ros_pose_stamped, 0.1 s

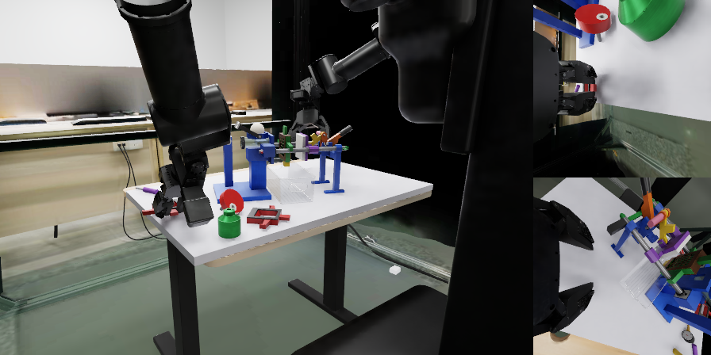R 474 -103 67, -34 29 -90, 85 49 -16, 76. L 357 429 18, 68 -7 -73, 9 100 -1, 18. Camera -407 690 313, 79 -55 -26, -57 -82 0
right_pose: {position: {x: 0.4741, y: -0.1035, z: 0.0667}, orientation: {x: -0.502, y: -0.834, z: -0.038, w: 0.225}}
right_gripper: {position: 0.0758}
left_pose: {position: {x: 0.3573, y: 0.4289, z: 0.0185}, orientation: {x: 0.040, y: 0.930, z: -0.021, w: 0.366}}
left_gripper: {position: 0.0180}

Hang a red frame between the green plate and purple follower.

right_pose: {position: {x: 0.4743, y: -0.1034, z: 0.0669}, orientation: {x: -0.502, y: -0.835, z: -0.039, w: 0.224}}
right_gripper: {position: 0.0760}
left_pose: {position: {x: 0.3565, y: 0.4182, z: 0.0760}, orientation: {x: 0.002, y: 0.941, z: -0.033, w: 0.338}}
left_gripper: {position: 0.0000}
